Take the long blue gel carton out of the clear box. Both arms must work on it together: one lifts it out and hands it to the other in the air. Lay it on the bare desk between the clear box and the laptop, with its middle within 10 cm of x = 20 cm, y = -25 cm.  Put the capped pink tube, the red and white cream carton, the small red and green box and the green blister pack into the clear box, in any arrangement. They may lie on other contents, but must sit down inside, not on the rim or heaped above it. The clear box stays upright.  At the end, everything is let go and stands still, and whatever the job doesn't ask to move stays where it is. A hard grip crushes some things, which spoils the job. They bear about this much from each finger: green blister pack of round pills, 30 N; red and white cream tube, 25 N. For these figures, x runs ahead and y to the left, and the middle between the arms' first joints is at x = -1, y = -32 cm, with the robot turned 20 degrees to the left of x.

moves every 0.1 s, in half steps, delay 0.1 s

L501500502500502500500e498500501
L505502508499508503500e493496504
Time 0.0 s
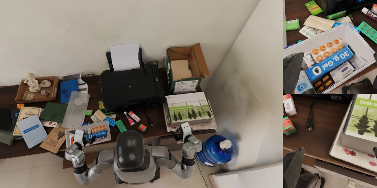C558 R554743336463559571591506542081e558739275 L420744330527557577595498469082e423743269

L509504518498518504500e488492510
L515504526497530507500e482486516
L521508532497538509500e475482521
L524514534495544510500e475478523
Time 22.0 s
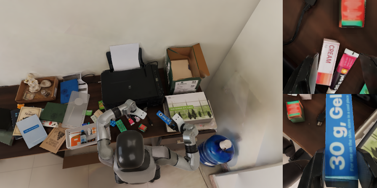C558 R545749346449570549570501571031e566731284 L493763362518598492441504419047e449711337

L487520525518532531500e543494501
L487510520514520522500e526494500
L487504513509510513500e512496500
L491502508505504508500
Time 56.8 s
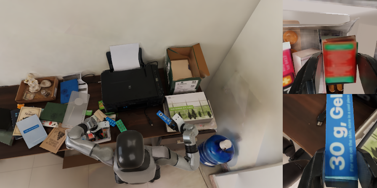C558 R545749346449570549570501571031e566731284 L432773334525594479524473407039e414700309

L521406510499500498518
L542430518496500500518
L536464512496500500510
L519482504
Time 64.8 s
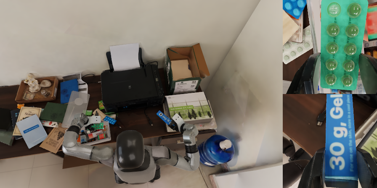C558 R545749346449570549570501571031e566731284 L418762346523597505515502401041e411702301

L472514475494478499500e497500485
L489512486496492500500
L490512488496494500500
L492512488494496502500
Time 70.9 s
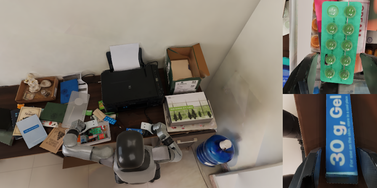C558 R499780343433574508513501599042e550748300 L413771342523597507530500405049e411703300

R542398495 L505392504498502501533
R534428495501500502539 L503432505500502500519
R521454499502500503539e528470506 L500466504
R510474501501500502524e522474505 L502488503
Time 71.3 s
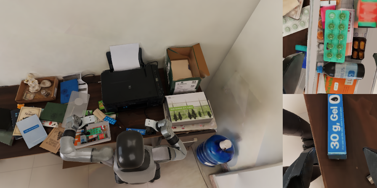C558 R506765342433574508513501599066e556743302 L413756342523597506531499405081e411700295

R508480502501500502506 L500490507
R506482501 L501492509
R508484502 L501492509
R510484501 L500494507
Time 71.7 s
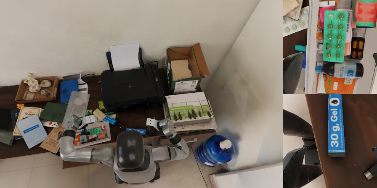C558 R507762342432573508513501599081e558740302 L414755342524597506530499405081e411700295

R509486499e515480502 L500496504
R508488502e517478501
R506488501
R504488502
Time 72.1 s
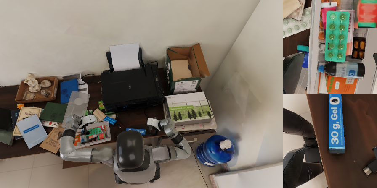C558 R508761341433574507513502599081e560738302 L413754342523597507530500405081e411700295

R507488503
R507488503
R507490503
R508490502
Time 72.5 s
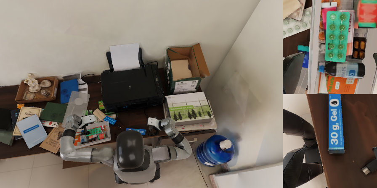C558 R509759342432573508513501599081e561737302 L414754342523597507530500405081e411700295

R508490502e512482500
R508490502e512480500
R506490501
R504490502
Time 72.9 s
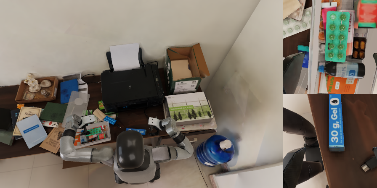C558 R510758341433574507513502599081e562735302 L414754342523597507530500405081e411700295

R507490503
R505492504
R505496504
R504496502
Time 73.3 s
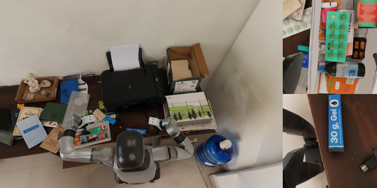C558 R510757341432573508513501599081e563734302 L414754342523597507530500405081e411700295

R504496502
R504496502
hold
hold
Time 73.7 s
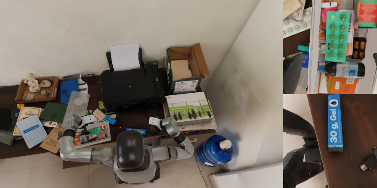C558 R510757342432573508513501599081e563734302 L414754342523597507530500405081e411700295

hold
hold
hold
hold
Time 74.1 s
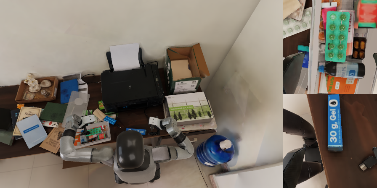C558 R511757342432573509513501599081e563734302 L414754342523597507530500405081e411700295

hold
hold
hold
hold
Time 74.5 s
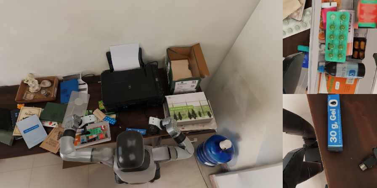C558 R511757342432573509513501599081e563734302 L414754342523597507530500405081e411700295

hold
hold
hold
hold
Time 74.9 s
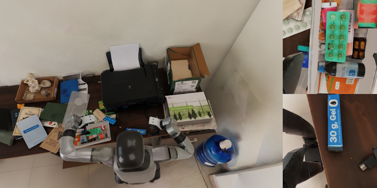C558 R511757342432573509513501599081e563734302 L414754342523597507530500405081e411700295

done
